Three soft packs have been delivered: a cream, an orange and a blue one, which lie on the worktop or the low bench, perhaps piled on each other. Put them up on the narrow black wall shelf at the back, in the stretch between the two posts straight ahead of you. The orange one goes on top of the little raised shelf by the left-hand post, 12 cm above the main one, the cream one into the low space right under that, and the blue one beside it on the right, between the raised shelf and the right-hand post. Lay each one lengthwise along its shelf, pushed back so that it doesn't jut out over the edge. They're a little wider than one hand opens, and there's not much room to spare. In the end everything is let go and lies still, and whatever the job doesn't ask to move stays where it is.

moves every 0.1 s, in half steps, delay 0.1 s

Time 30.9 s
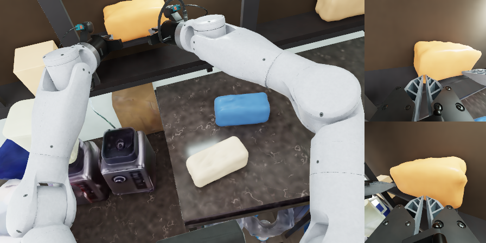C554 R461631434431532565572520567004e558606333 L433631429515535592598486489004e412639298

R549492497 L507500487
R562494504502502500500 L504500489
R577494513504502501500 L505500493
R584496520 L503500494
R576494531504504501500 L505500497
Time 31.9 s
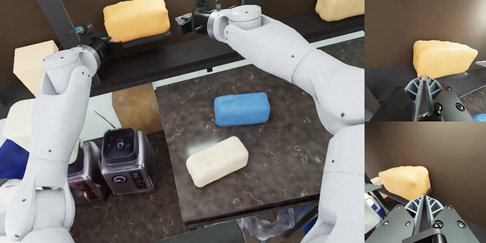C554 R481628444431527567572517568004e564608333 L434631427515535592598486489004e411640297

R479508535
R477504524502502498500
R474504509
R473504501
R476502498
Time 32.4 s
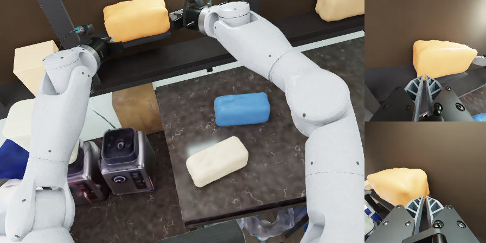C554 R475629448431527567572516568004e554611335 L434631427515535592598486489004e411640297

R480502498
R486502499
R492502500
hold
R504500503
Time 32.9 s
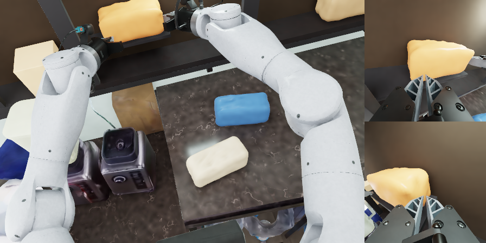C554 R471629448431527567572516568004e551611335 L434631427515535592598486489004e411640297

R505500505
R505500505
R506502503
R506502503
R506502503
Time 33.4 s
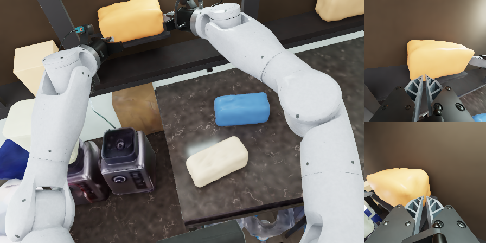C554 R471629448431527568572516567004e552611335 L434631427515535592598486489004e410640297

R504502503
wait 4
R504500499 L500500498
R507500495 L501500494
R516498483 L503500484
R522494470 L504500476
R530492449502500502505 L507500465500500502505
R537492434502500502505 L510500457500500502505
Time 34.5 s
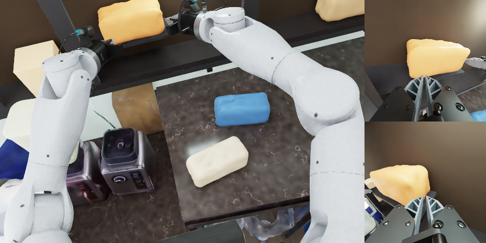C554 R475630442432527568573516567006e562609333 L435631422515536592598486489005e408643294

R542500416500498500509 L518504446502502500510
R546504409500496500507 L522512439502502498508e467526457
R552520406500494502512 L530530428500502498512e465530449
R560536410498494502508 L537540424500502500508
R567554415496494501513 L552558416500506498513
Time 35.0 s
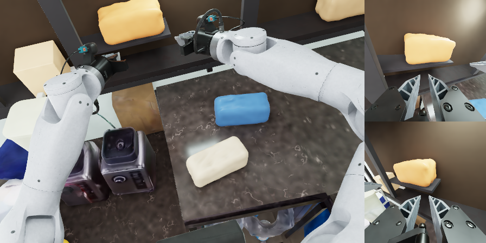C554 R485634420429527565570516570021e585609323 L441635406517535592598485488021e402651283

R570562420498492502509 L558566411503508496509
R572572420496490501514 L561576406501508494514
R574576420496490501510 L561576404501506494510
R574576420496490501514 L561576404501506496514
R574578420493490503509 L563576402501508496510
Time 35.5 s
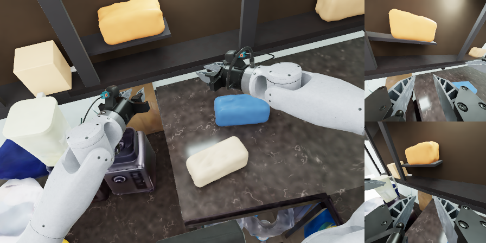C554 R499649402423528558563517576040e602615310 L454650386523532592597482483039e399661268

R574576420493490503514 L563578402499508496514
R576576421496492501510 L563580402499508496510
R576576421496492501514 L563578402499508494514
R574578418493492503509 L564580398499508494510
R574576418495492503514 L566578399499508496514e511520423
